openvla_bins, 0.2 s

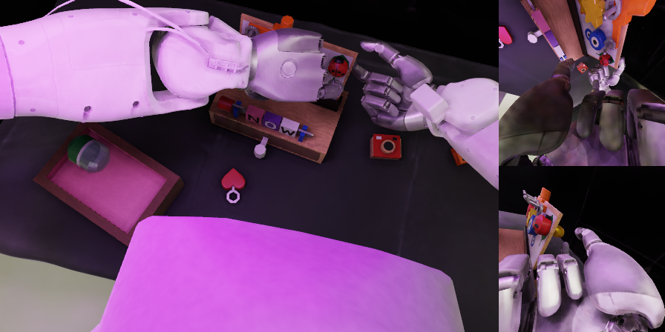R 181 -188 724, -76 -64 -11, 42 -36 -84, 28, tips -48 -77 198, -45 -112 197, -26 -77 97, -6 -78 92, 12 -86 82. L 87 -123 654, 31 -15 94, 93 -16 -33, 56, tips -53 64 197, -51 133 198, -27 81 95, -5 83 90, 13 89 80. Camera 794, 0 -28 -96

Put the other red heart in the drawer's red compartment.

128 128 128 128 128 128 81 128 128 128 128 128 128 128 128 128 128 128 128 128 128 128 123 136 136 125 124 131 153 128 128 128 128 128 128 128 128 128 128 128 128 128 128 128
